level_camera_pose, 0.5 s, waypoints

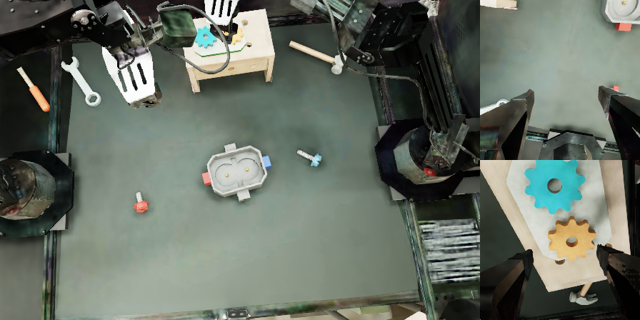R -28 635 471, 2 100 -3, 12 2 99, 60. L -167 541 279, 11 99 4, 35 0 -94, 61. Camera 810, -1 97 26, 100 1 0
R493659368502600497512502599060 L458635320511599504535500406061

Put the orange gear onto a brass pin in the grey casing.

R493655369500600500512500599060 L458633320513599505535500406061
